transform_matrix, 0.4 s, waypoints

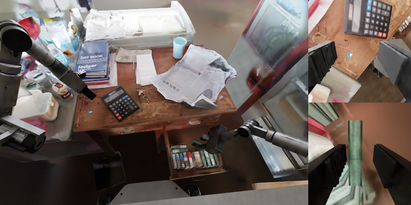R 426 -336 -229, 17 30 -94, 88 -48 0, 41. L 573 232 141, 5 -29 -95, -74 -66 16, 64. Base. Head -5 57. Camera 173 -5 639, 55 -7 -84, -9 -100 2
right matrix: 0.448 0.878 0.165 0.426 0.825 -0.478 0.300 -0.336 0.343 0.002 -0.939 -0.229; gripper: 0.041
left matrix: 0.676 -0.735 0.050 0.573 -0.693 -0.658 -0.294 0.232 0.249 0.164 -0.954 0.141; gripper: 0.064
base: 0.000 0.000 0.000
head: -0.087 0.993

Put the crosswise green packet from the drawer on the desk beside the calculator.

right matrix: 0.449 0.878 0.165 0.425 0.825 -0.479 0.300 -0.336 0.342 0.002 -0.940 -0.243; gripper: 0.040
left matrix: 0.676 -0.736 0.050 0.573 -0.694 -0.657 -0.294 0.232 0.249 0.164 -0.954 0.141
head: -0.085 0.991
